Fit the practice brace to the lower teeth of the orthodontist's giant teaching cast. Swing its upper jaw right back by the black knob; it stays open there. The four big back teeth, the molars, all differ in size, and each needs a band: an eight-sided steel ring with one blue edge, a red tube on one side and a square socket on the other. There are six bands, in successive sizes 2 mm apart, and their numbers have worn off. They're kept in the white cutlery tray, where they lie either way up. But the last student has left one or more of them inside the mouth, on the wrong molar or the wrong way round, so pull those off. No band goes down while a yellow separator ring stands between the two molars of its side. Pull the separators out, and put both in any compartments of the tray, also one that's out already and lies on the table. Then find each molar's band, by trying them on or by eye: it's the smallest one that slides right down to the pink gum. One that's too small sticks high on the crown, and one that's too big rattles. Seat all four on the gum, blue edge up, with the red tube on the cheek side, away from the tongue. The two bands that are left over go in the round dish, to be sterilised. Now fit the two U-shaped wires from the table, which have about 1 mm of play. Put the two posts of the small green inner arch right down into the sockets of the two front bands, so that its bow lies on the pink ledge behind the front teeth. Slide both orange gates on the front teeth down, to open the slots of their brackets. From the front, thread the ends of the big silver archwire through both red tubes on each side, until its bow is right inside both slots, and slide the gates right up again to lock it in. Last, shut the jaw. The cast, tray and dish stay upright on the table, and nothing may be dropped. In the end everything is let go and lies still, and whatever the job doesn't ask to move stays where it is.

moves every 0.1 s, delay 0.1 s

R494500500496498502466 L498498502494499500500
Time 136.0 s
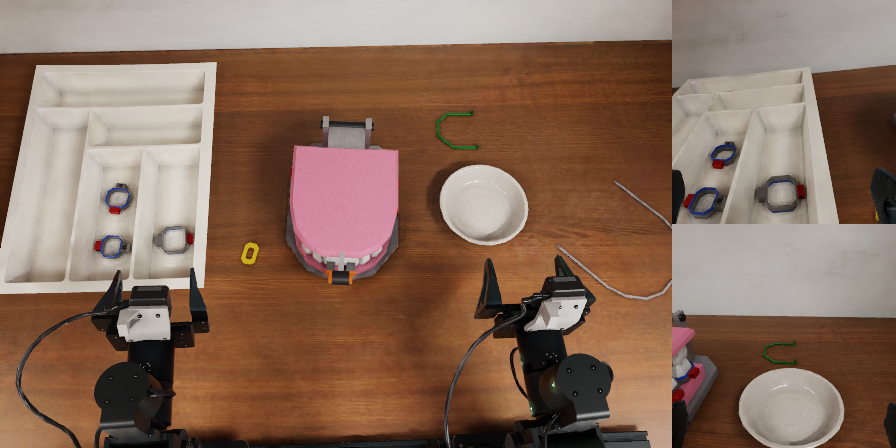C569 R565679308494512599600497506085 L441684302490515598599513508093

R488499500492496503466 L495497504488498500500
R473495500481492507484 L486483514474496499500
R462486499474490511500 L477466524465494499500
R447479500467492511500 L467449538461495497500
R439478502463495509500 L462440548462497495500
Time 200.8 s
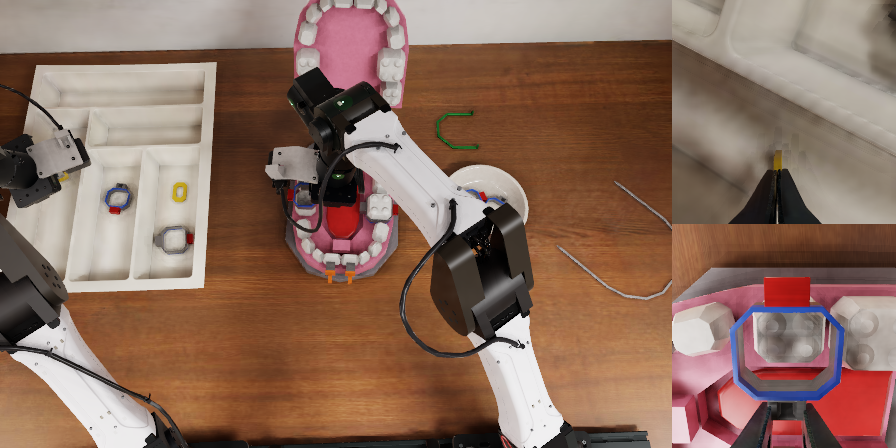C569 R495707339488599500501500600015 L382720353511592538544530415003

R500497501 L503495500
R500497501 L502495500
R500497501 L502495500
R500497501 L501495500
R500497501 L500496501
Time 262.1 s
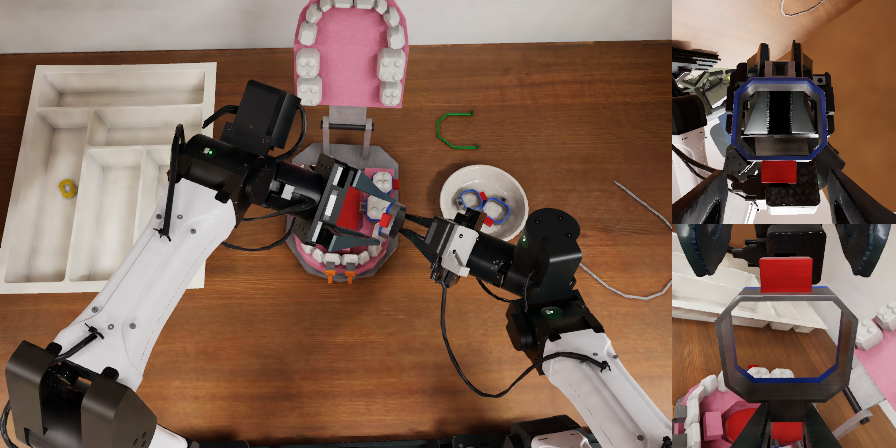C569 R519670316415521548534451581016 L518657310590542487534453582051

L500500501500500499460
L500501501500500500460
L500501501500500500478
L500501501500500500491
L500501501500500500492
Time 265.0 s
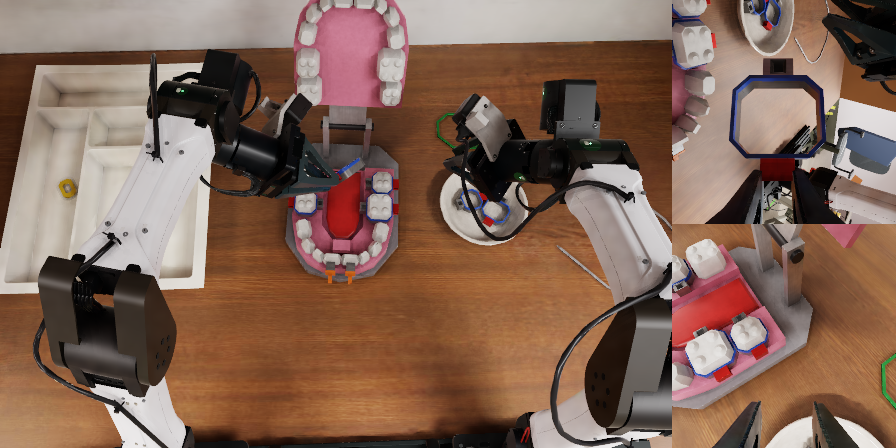C569 R544688354447578534558503581026 L501674331582557493555418484016

R534545573482512472500 L479528526553538507490
R529548562487510475500 L479528525552539507490
R524552552491507477500 L478527524550540507490
R512552529492504484500 L478527524549541507490
R503551514494501489500 L478528525548542507490
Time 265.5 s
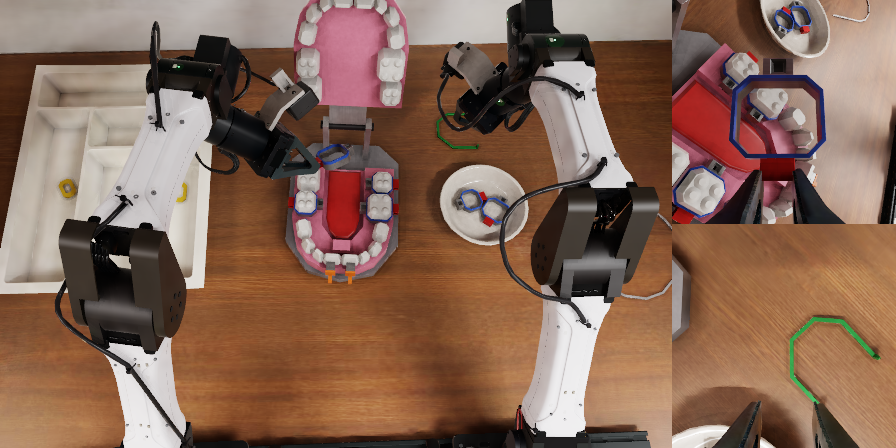C569 R553704379476594524567499574026 L493684342575566495535453419016

R499544502494500494500 L478534523544541508490
R497537500495499496500 L477538521541539508490
R499528500496500498500 L479540514529528506490
R501523499497500499500 L482540509518517505490
R502518500 L486534503509509503490
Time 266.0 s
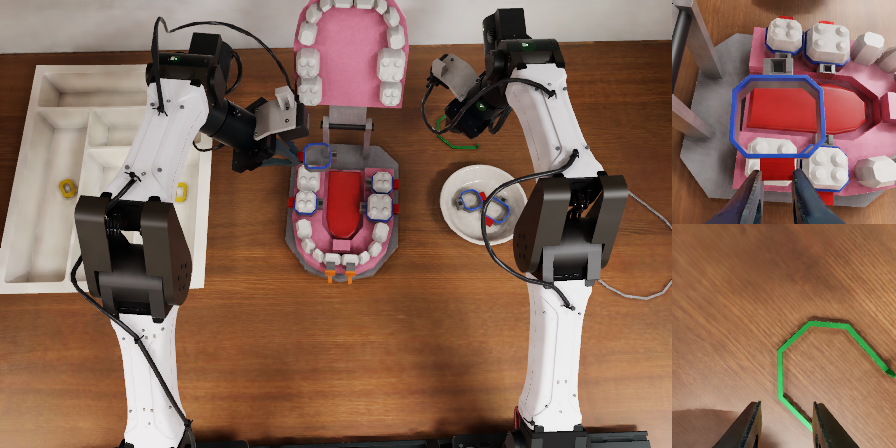C569 R551713380480596520566498575026 L486697351569572499500499400016

R502517498497500499500 L489533495501504503490
R502518497496500499500 L492526493498502502490
R502517497496500499500 L494519492497501502490
R502516497497500499500 L496514493497500501490
R501510498 L496512493496500501490
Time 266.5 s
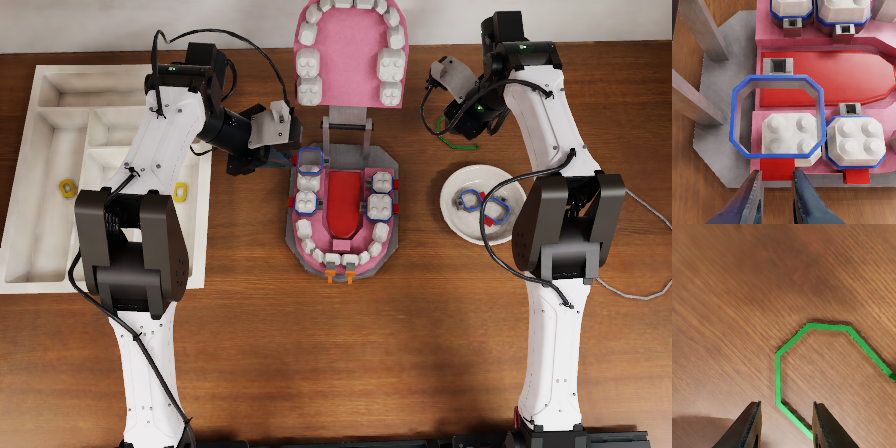C569 R552716380481596518567499575026 L484703352569573500496504400016

R501504499 L496511493496500501490
R501503499 L496510493496499501490
R500503499 L497510493496499501490
R500503499 L498506495497499501490
R500503499 L499502499
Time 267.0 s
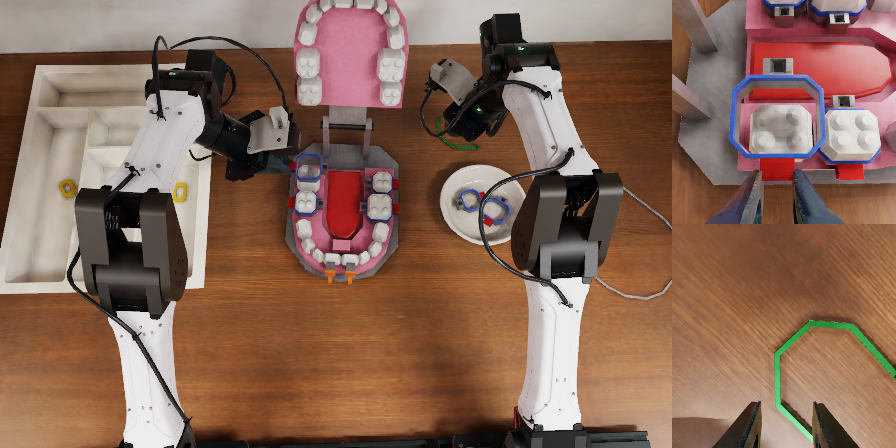C569 R552716380481596518567499575026 L483705350568573497496501400016

R500503499
R500503499
R500502499
hold
hold
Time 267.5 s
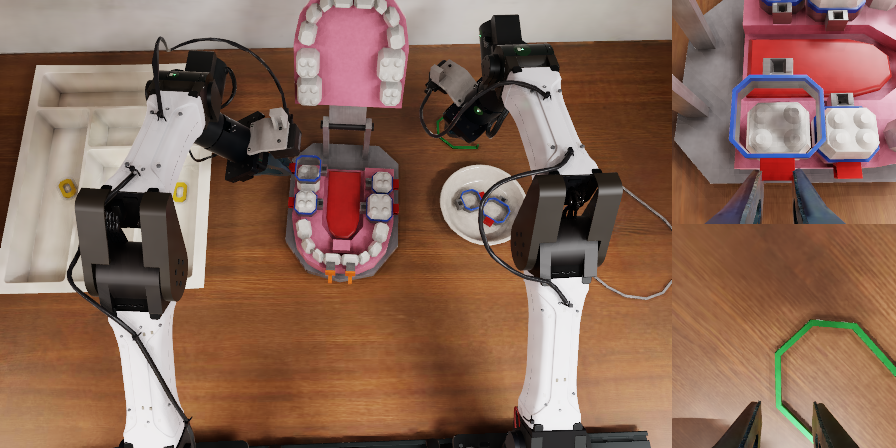C569 R552717379481597518567499575026 L483706350568573497496500400016

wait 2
R499504499 L500504500
R497509498500499500500 L500508499500499501490
R496512496 L500511498
R496511496500498500500 L500511499
R496510498 L500505500
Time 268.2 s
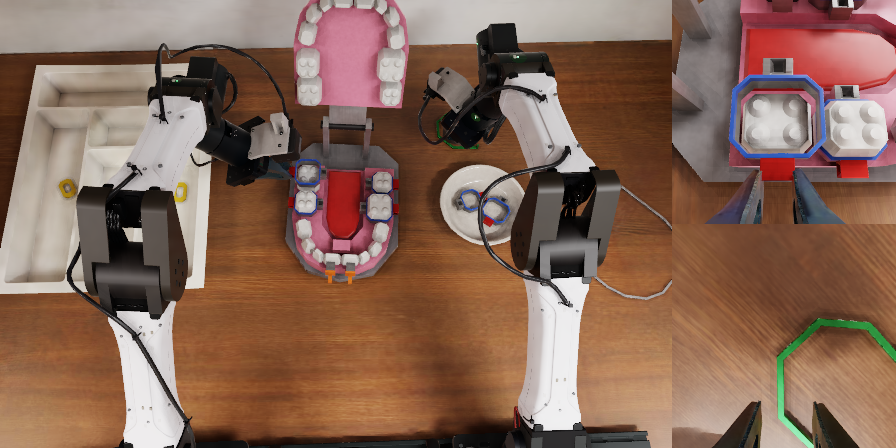C569 R551723378481597516566500575026 L483709350567574498497500400016

R496509500
R497508502
R497511502
R497508501
R497505499
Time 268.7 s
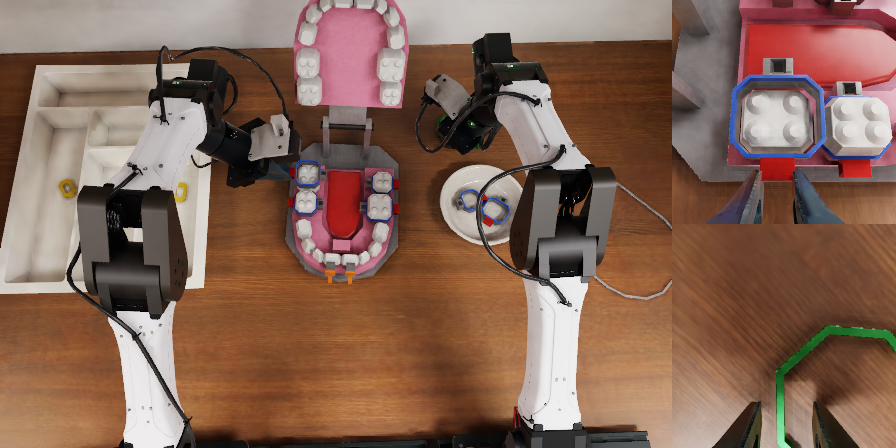C569 R551727379481597517566500575026 L483710350567574498497500400016

R497501499
R497502499
R497502499
R497502499
R497502499
R497502499
R497502499
R497502499
R497502499
R497502499
R497502499
R497502499500499500475
R498502499500499500474
R500502498499499500493
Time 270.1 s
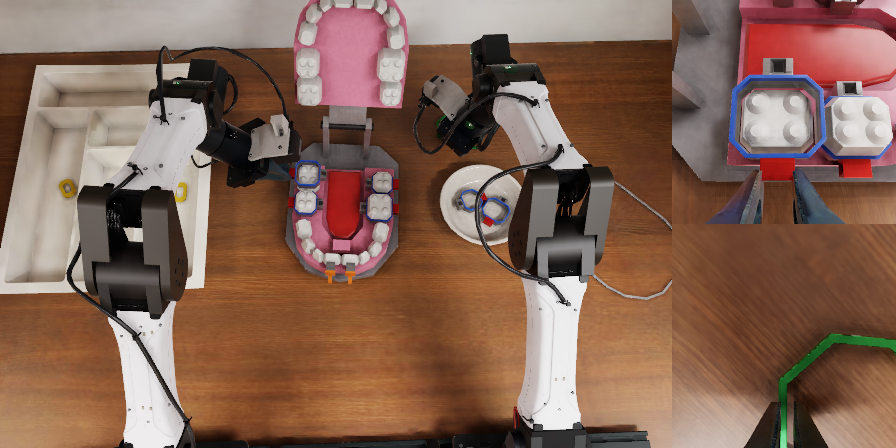C569 R550727379480596518565499576003 L483710350567574498497500400016

R501502498
R501502498
R501502498
R501495501501500500498 L500503500
R501488504502500500498 L501507500
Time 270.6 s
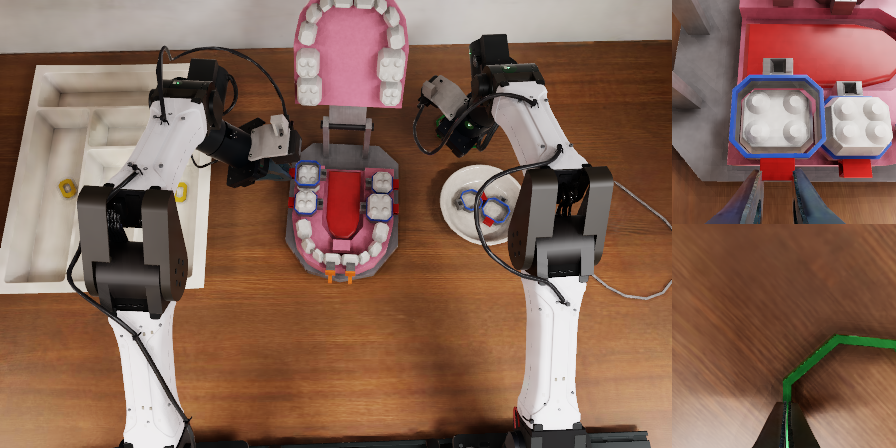C569 R550727379480596518565499576003 L483710350567574498497500400016

R501472507504500500498 L501511500
R501456511506500500498 L500513500
R500437513509500500498 L499514500
R500425513511501501498 L500512500
R500429510511501501498 L500507500
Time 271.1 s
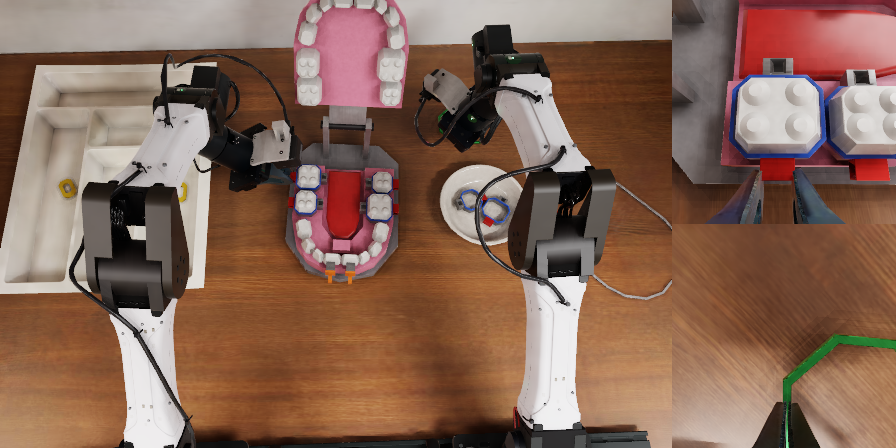C569 R550720378481597516565501576003 L483715350567574498497500400016

R500431511513501501498 L500503500
R500439512513501501498 L499502500500500501514
R500447510512501501498 L499502500500500501515
R500454509510501501498 L499502500499500501511
R500458508509501501498 L499502499
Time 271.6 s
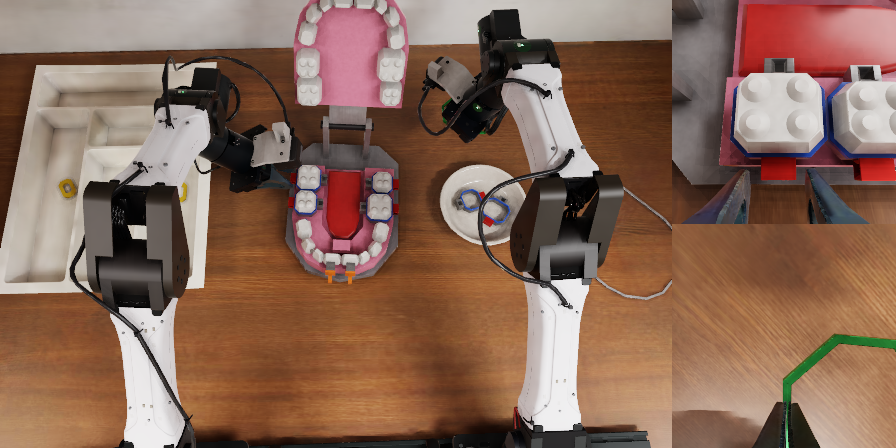C569 R550713379481596518565499576003 L483715350567574498497500400029

R500459509509501501498
R500458509510501501498
R500462508509501501498 L500498501
R500471506507501501498 L500498501
R500486504503500501498 L500498501
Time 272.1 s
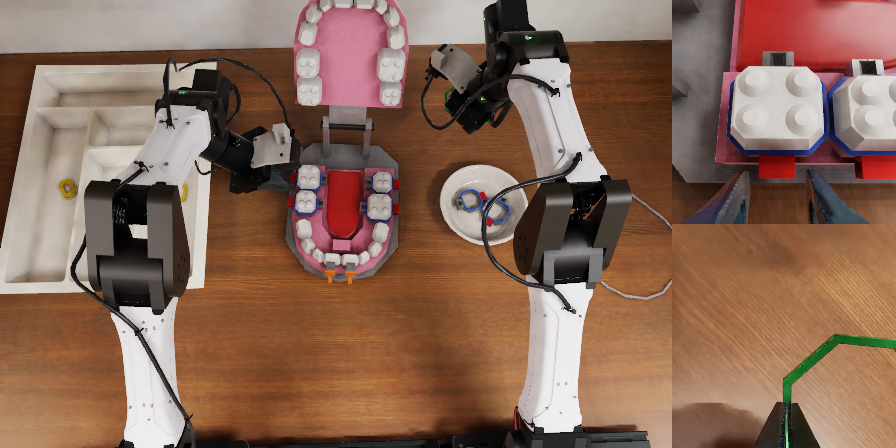C569 R550703381480594526565493576003 L483716350567574498497500400029

L500498501
R501507499 L500498501
R500509498 L500498501
R499509498 L500498502
R499509498 L500498502
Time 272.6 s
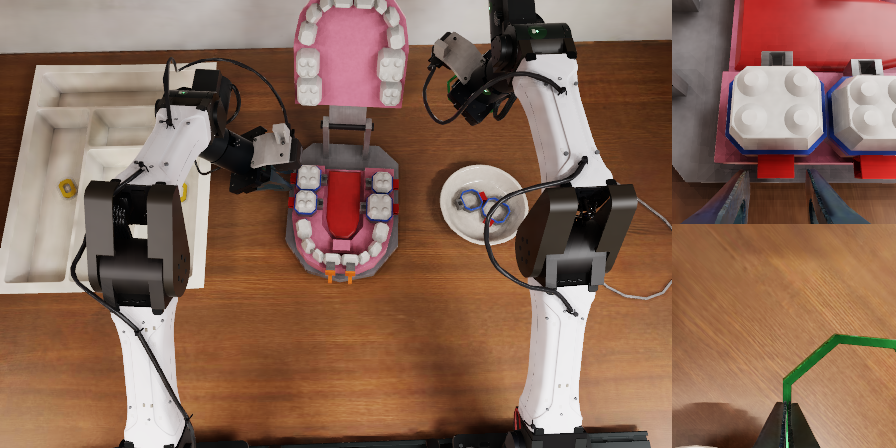C569 R550700382480594528565492576003 L483716350567574497497499400029

R500509499 L500498502
R499509499 L501498502
R499508499
R499508499
R500506500
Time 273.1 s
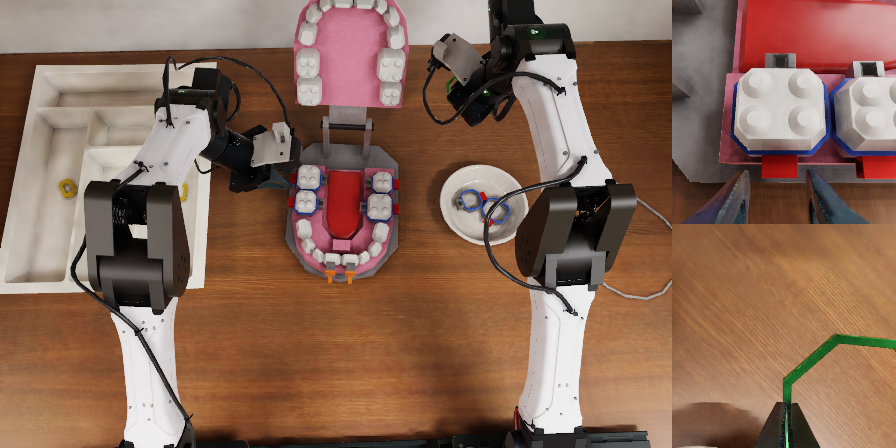C569 R550702381479594526565493576003 L483716350567574498497500400029

R500503500
hold
hold
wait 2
R497495496501503502498 L500494502502501500500
R495491491502506504498 L500487505504501499500
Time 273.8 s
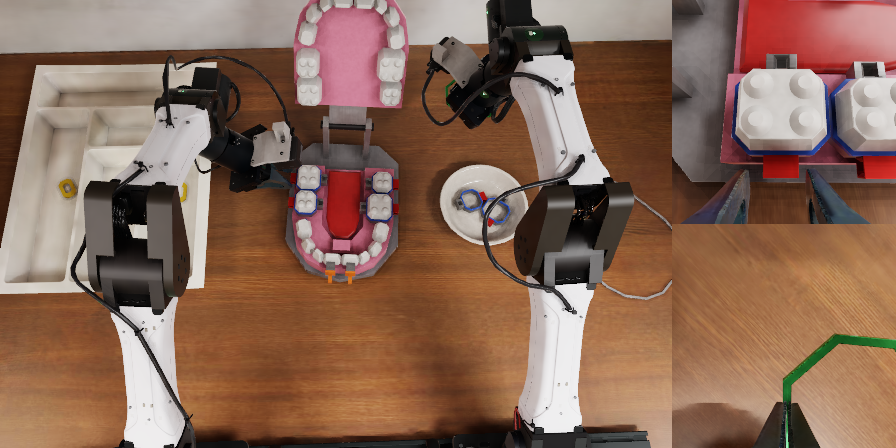C569 R550703381479594526565494576003 L483715350567574498497500400029

R489481477503513510498 L500472507506501499500
R483460467507519516498 L499460508507501499500
R477442460511524523498 L500442504502497499500
R471436455513526528498 L502428499498494498500
R470444450511524532498 L506427494488482495500
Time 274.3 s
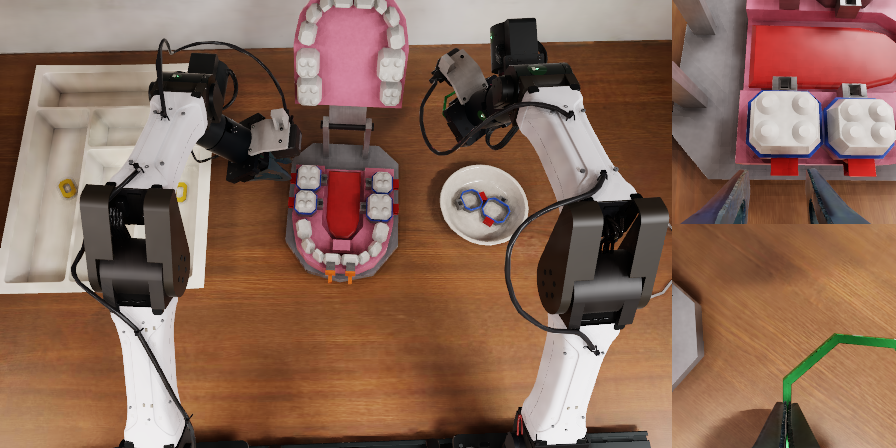C569 R545694371469585542580500559003 L482704350567574495499494400029

R470454446508522535498 L509431490480471492500
R471460446507518538498 L512440484470464490515
R471461445506515539498 L513446480463461488515
R471460445505511541498 L514453476458460487507
R471461445504507541498 L514456474455461487500
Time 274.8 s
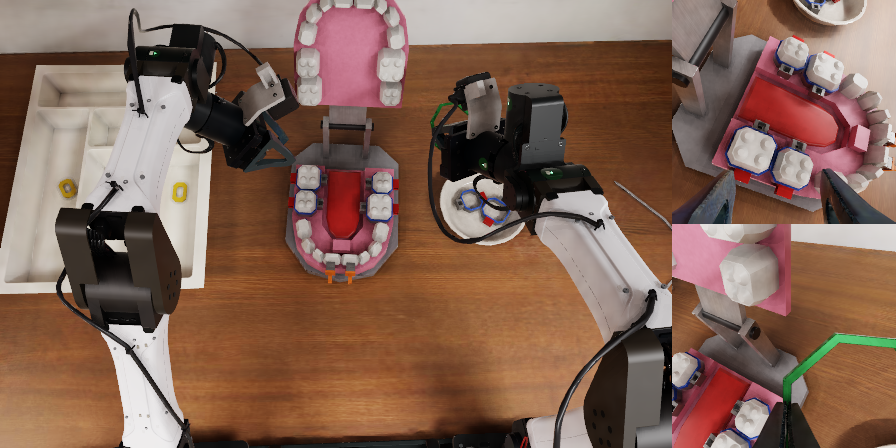C569 R534675353448554565585529544003 L485684347573568500537461415044

R472463445502502542498 L514456473453462487500
R472466444500498541498 L515454472452463487500
R473468444498492540498 L516454472451465487500
R473469444497488539498 L517454471450466486500
R474470445495484537498 L518454470449468486500
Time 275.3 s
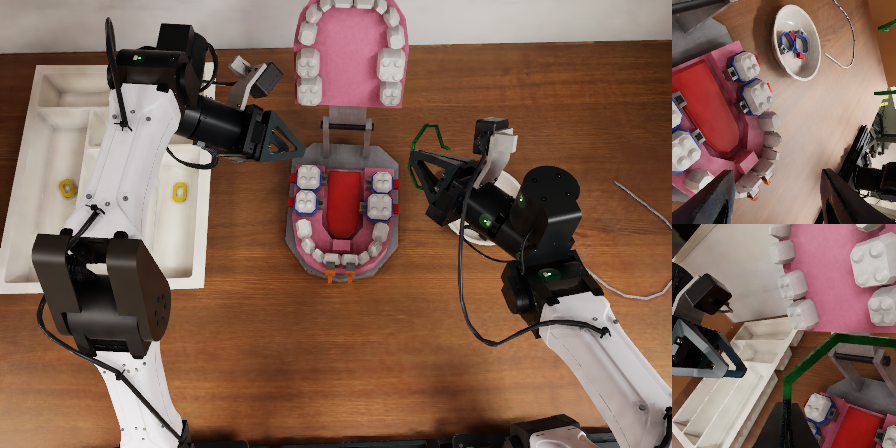C569 R523656334426511567558561554003 L489670340582558501556421476044

R474473444492481534498 L518455469447470487500
R477475447491478530498 L517454469446472487500
R479476450491477527498 L517455469445473487500
R484484461490480520498 L519456468444475487500
R488493471489484513498 L521456467443477488500
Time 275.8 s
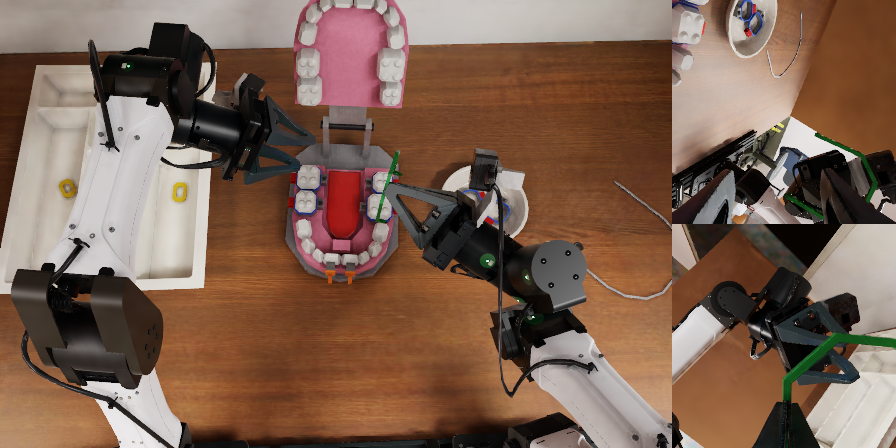C569 R513641314412479543513575564003 L494656332589546499540422549044

R494502484491491507498 L528464470453482490500
R498505491494496504498 L534472472462487492500
R500507494496499502498 L532483475472492494500
R501506495 L526490478479495496500
R501505496 L514495484486497498500
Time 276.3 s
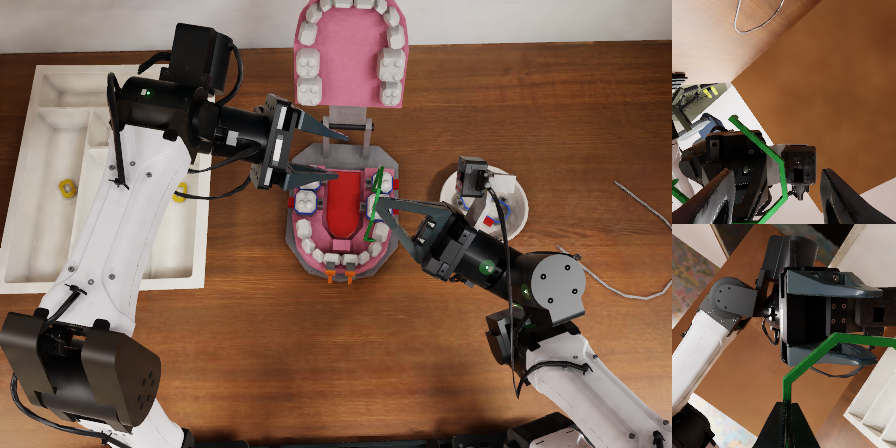C569 R511641311410477538504580559003 L506648327593536498523445580044

R501505496 L506496486491499499500
R501502497 L502495489496500499500
R502500498 L501495489
R502497499 L501495489
R502497500 L502495489
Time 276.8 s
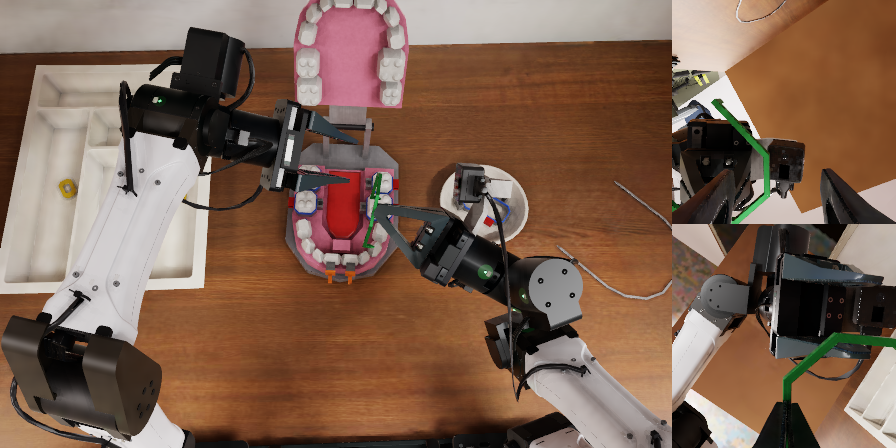C569 R511643310410477538504581558003 L507648326593536497521452585044

R501497500 L502495491
L502496494
L501498497
hold
hold
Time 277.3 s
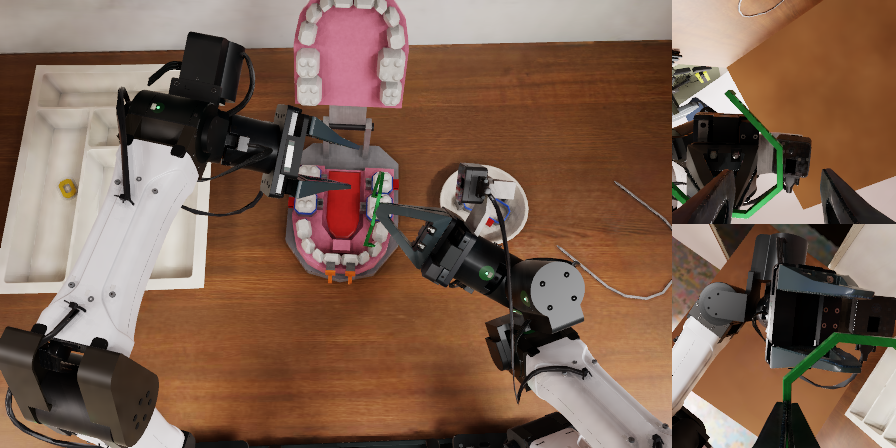C569 R512642310411476539504581559003 L508647323593536496522452585044

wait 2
L505499499
L511498497
L516499495
L519500494
L517503496497498502500
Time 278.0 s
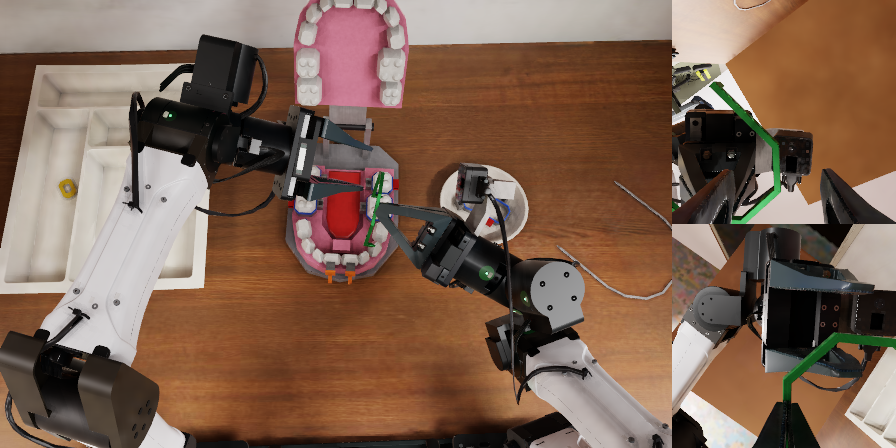C569 R512642310411476539504581559003 L513645322594533495522448582044

L515506498496497503500
L508507501496496503500
L502506502497496504500
L499505504498496503500
L498504504500497503500
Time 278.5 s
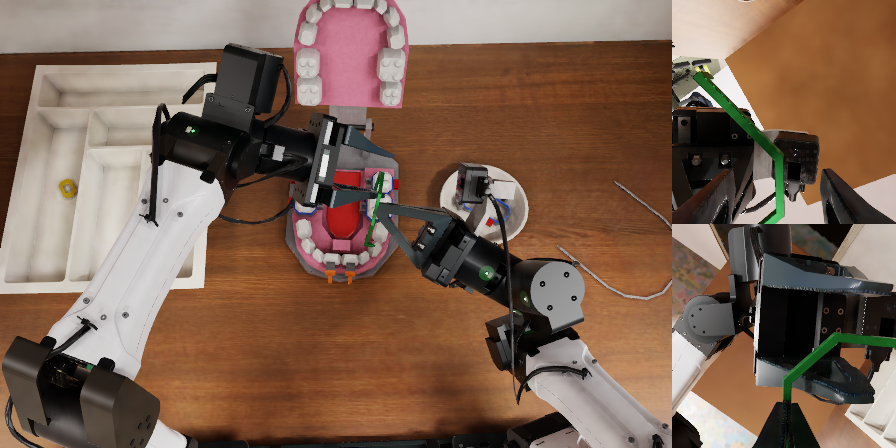C569 R512642310411476539504581559003 L518646320594533495522451584044

L498504503500498503500
L498504503500498503500
L499502503
L499501503
L500500502
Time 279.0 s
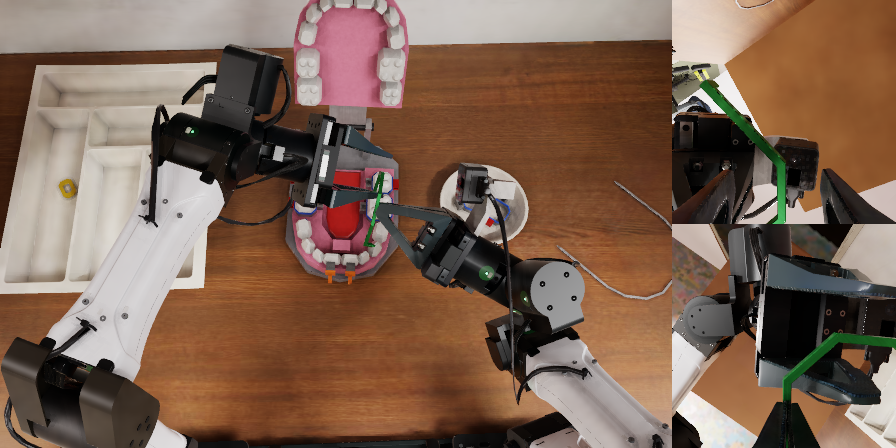C569 R512642310411476539504581559003 L517647321593536497521452585044

hold
L500498501
L500498501
L501498501
L501497502
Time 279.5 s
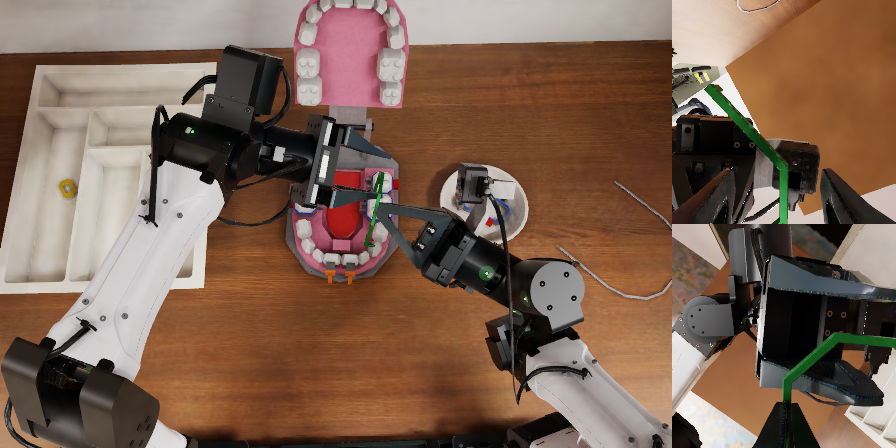C569 R512642310411476539504581559003 L517647321593536497521452585044

L500498501
hold
hold
hold
L500501501500500499460
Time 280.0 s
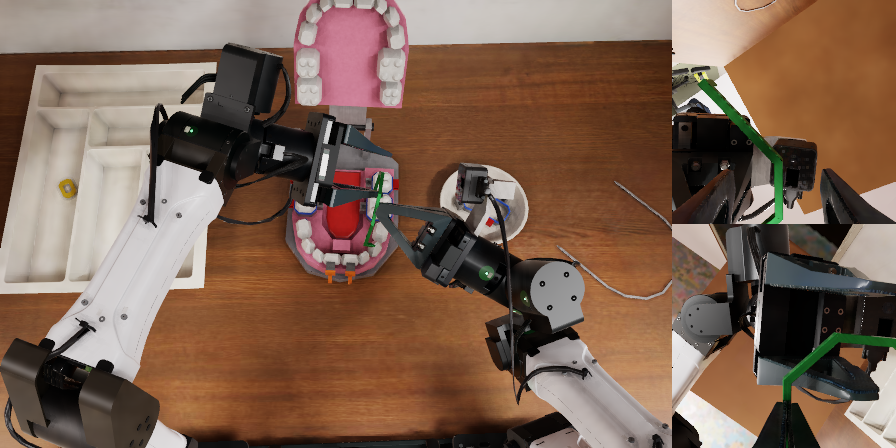C569 R512642310411476539504581559003 L517646321593536497521451585044

L500501501500500499460
L500501500500500500480
hold
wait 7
R500500500500500500533
R500500500500500500533
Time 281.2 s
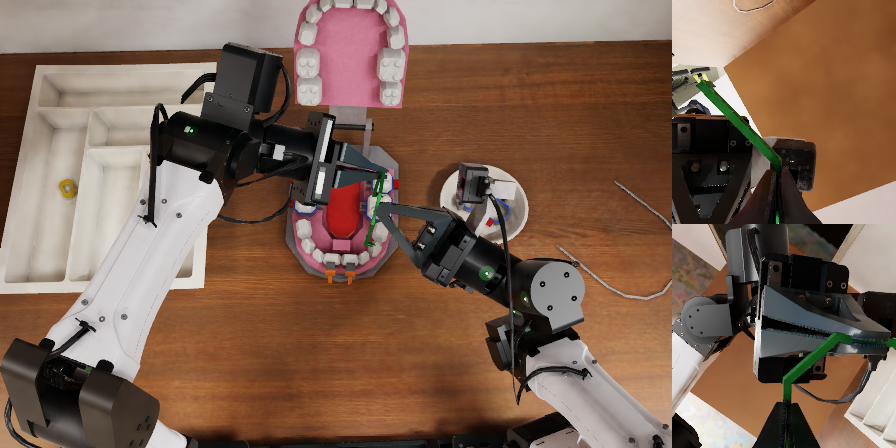C569 R512642310411476539504581559015 L517646321593536497521450584003

R500500500500500500519
hold
hold
hold
R508501500 L494500501
R515502499 L488500503
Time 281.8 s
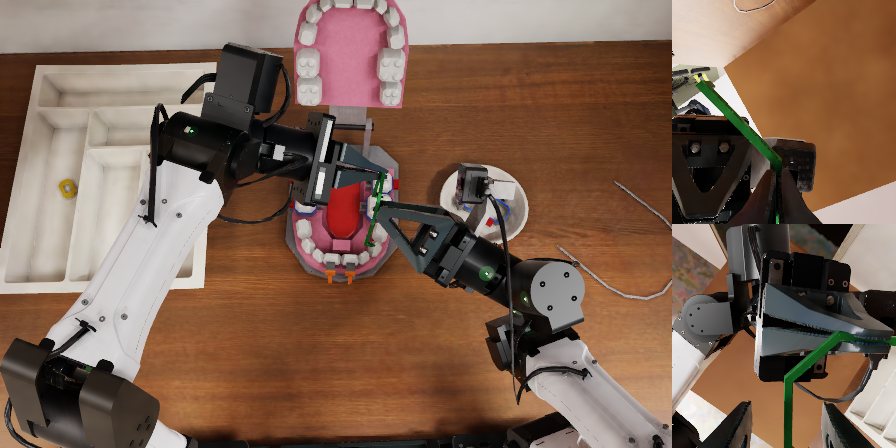C569 R512642310411476538504581559034 L517647320593536497522452585003

R527503496 L481504506508502503497
R537501492500500500500 L477508511518504506497
R547509496500511497500 L485518515534509512497
R553517499501521493500 L493529517546513518497
R561523506505532488491 L496538516550517524497
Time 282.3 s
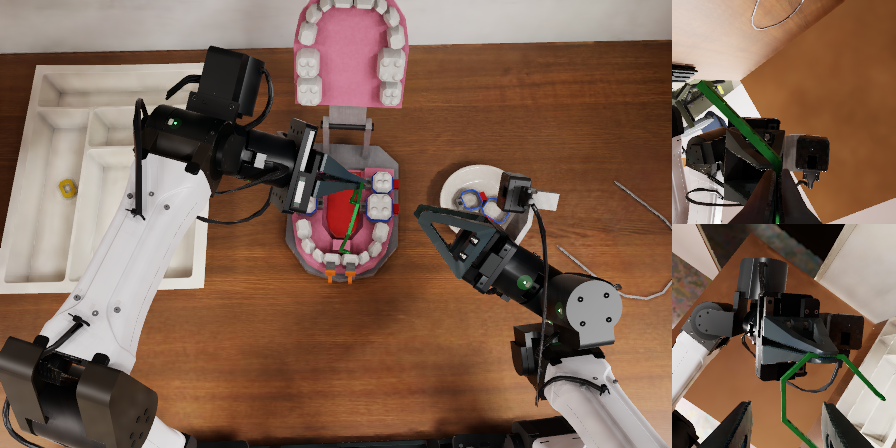C569 R529647310416480550514582555034 L510652321589546499531441575003

R567524512509540482491 L498545514550520528497
R572525516508544476495 L498550512548524530497
R576524519507545472500 L496551513546526532497
R578522519503542467500 L494550514544529533497
R579526520495540466500 L494551514541531535497
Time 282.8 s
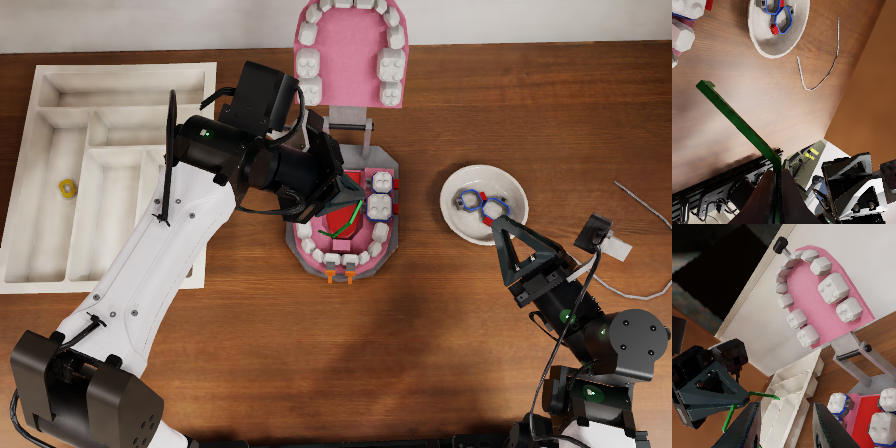C569 R557662315451501587559574532026 L511667322571570508568430521003

R580520518488533463500 L493552514538534535497
R582510519483528462500 L492550514536536536497
R583512519475520463500 L492550514534538537497
R583516519468514465500 L492549514531539537497
R584517518464505467500 L493551512527538535497
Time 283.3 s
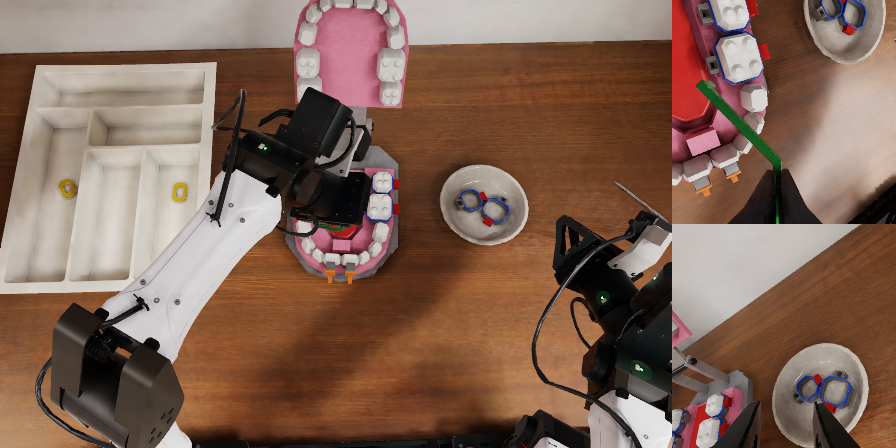C569 R587679321489550586585549482026 L512685322543589515585465461003

R585517518462498469500 L493553511523535533497
R586518517462489472500 L494549507516526525497
R586518517462483476500 L496544505510517517497
R586520517465476479500 L496534504506509511497
R586523516466471483500 L498528503504506507497
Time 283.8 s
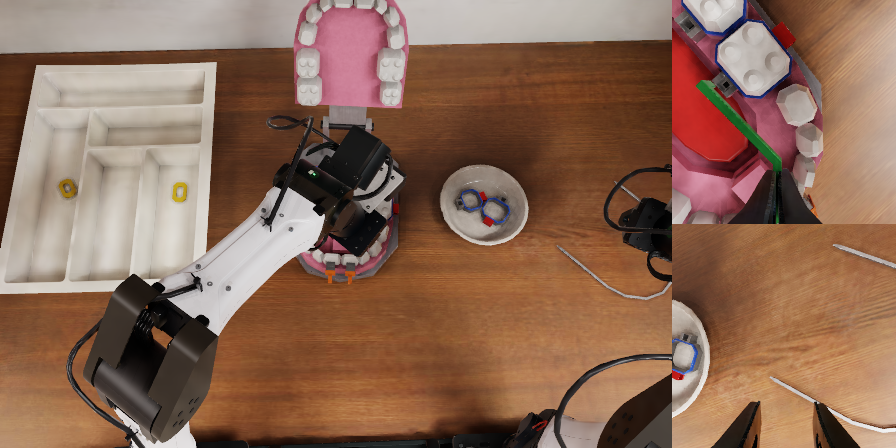C569 R617693327496592539596515475026 L512702323527594520573493432003

R585525514469467486500 L498519502503504506497
R585527515473464487500 L498512502502502505497
R573530510481469489500 L499508503503502504497
R561533505486474490500 L499507504503501504497
R542532497492484493500 L498506504502501504497
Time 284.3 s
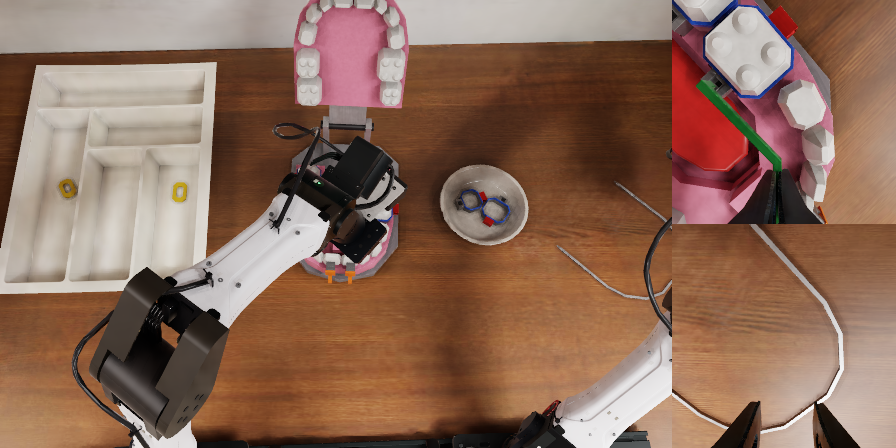C569 R643707333496600502599504511026 L512706322526595520572495431003

R531532495496491495500 L498505504502501504497
R521527494498497496500 L499505504502501503497
R514527492 L500502503
R508522491 L501500502
R506516493
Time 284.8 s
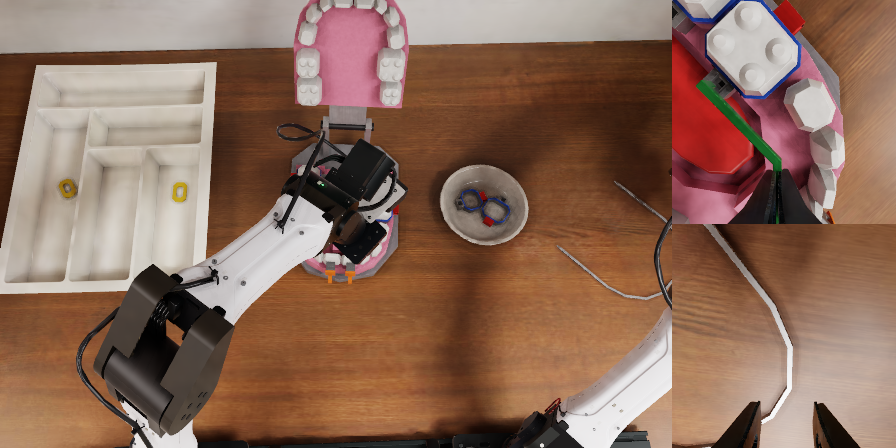C569 R649715332500600499598500519026 L512707323522595522571499430003

R507511495
R507510495
R507511495
R507511495
R505509496
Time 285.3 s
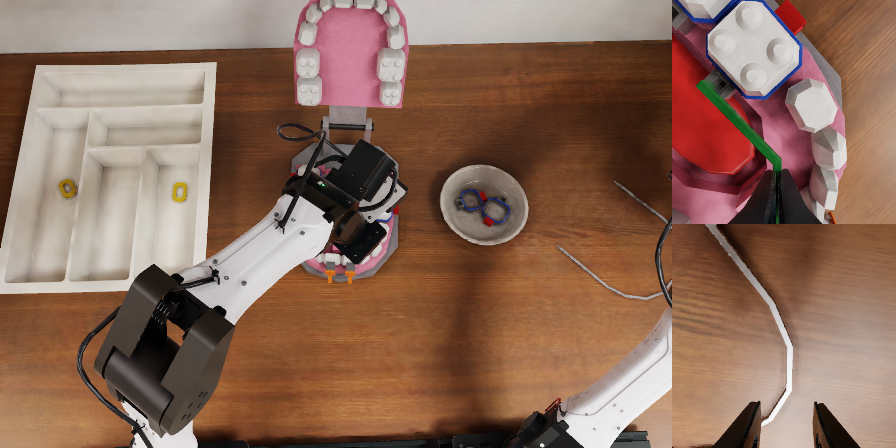C569 R650717331500600499598500518026 L512708323522595522571499430003

R502505497
hold
hold
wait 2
R498506500 L498504501
R496511501500499500500 L496508501
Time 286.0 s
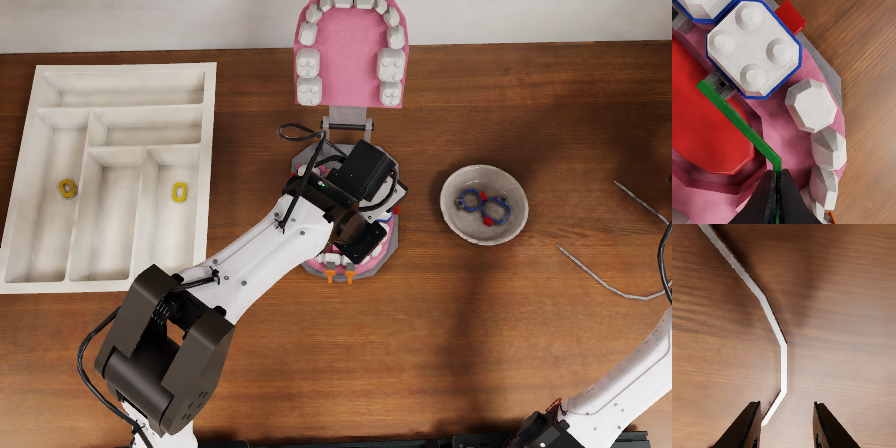C569 R651719331501600498598500518026 L512707324523595522571500430003

R495516500 L495514500
R495518500 L493519497498501502497
R497518502 L492517496498501502497
R497516503 L492512496498500502497
R498510504 L492507497
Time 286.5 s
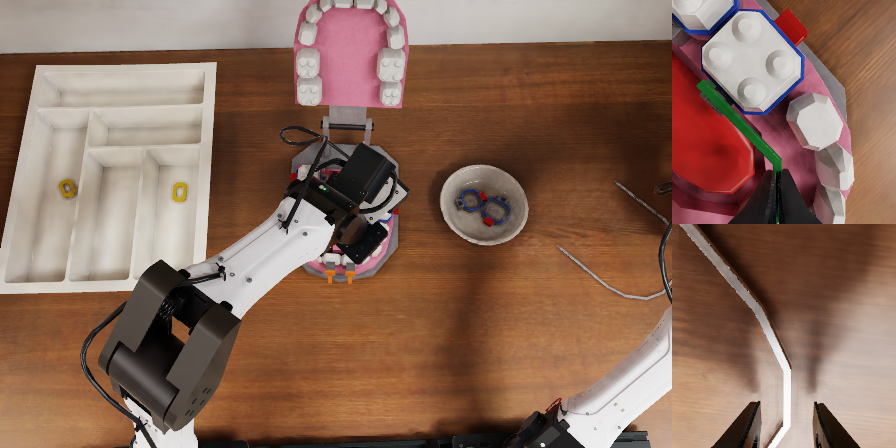C569 R651726330501600498598499518026 L513710324524594524570500429003

R497507502 L492506497
R497503502 L492506497
R497502502 L492506497
R497502502 L495504498
R497502502 L496503498
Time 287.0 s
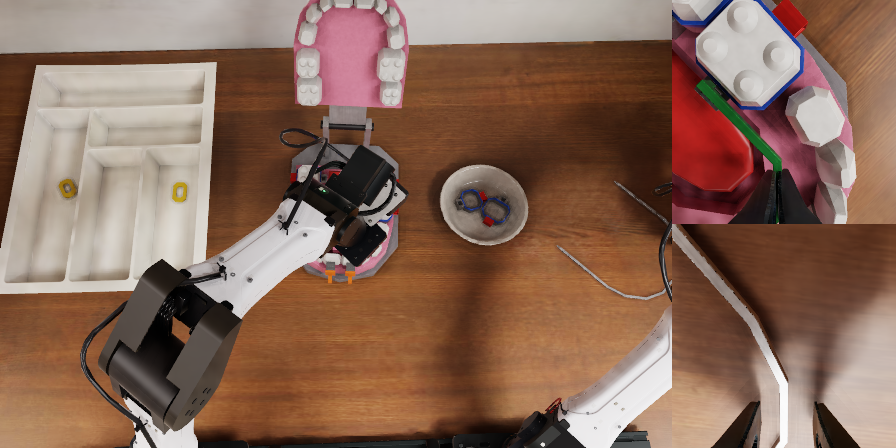C569 R651728330501600498598500518026 L512711324523594523570500429003

R498501501 L496503498
R499501501 L496503498
L497502498
L497502499
L497501499
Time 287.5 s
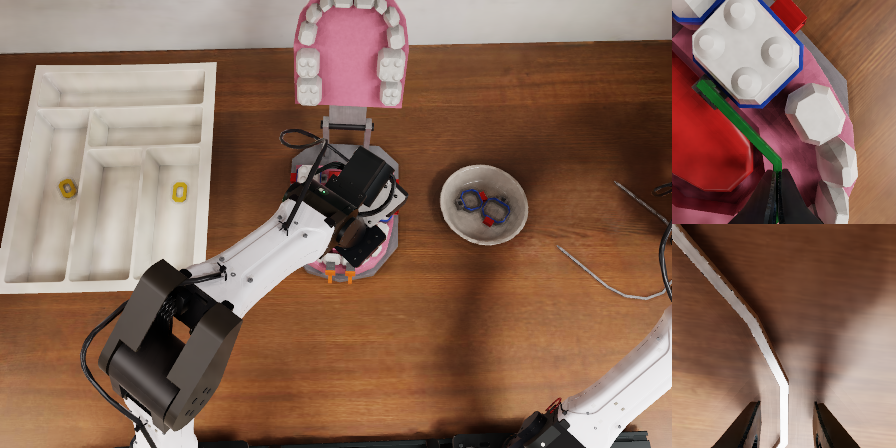C569 R651728330501600498598500518026 L512712324523595523570501428003

L498501499
L498501499
L502497501
L502497501
L502497501
L502497501
L502497501
R499501501501500500474 L502497501
R500501501501500500474 L502497501
